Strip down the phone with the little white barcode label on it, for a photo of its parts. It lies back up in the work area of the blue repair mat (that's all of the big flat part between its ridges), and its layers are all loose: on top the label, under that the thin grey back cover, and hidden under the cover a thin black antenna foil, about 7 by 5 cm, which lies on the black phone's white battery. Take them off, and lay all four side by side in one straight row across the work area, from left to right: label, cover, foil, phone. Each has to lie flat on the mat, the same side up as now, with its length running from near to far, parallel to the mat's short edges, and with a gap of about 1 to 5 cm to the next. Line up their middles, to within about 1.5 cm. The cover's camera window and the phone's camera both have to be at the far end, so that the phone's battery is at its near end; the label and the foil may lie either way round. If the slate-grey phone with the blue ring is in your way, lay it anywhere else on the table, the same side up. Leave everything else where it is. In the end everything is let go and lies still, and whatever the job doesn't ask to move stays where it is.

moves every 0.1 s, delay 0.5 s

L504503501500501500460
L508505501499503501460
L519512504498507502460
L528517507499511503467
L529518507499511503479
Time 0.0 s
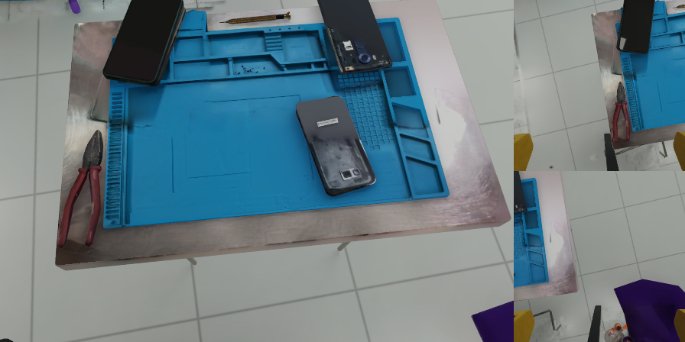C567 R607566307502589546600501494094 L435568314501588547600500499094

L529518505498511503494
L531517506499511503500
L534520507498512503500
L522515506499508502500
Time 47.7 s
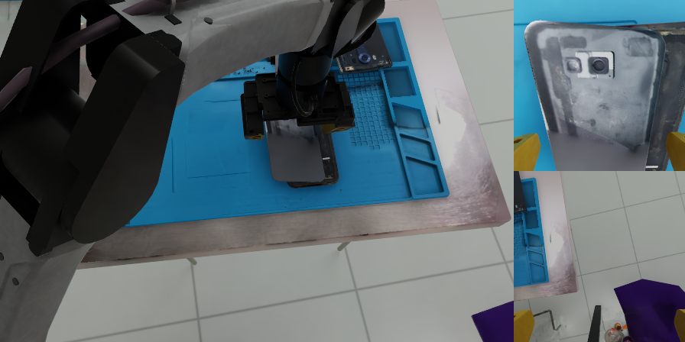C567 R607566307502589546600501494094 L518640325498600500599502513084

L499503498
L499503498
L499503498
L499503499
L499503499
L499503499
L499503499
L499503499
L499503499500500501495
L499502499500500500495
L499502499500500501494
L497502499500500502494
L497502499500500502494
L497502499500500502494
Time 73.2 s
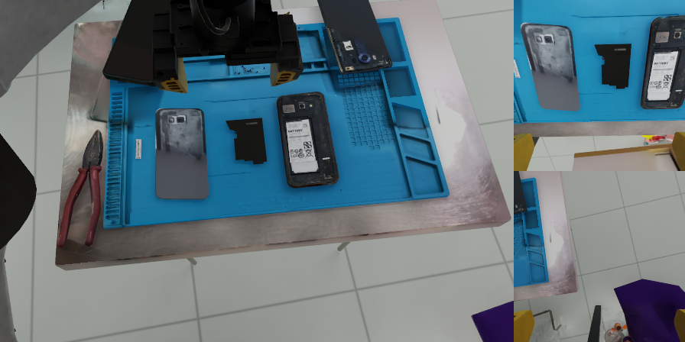C567 R607566307502589546600501494094 L498608323498600499599503512093

done
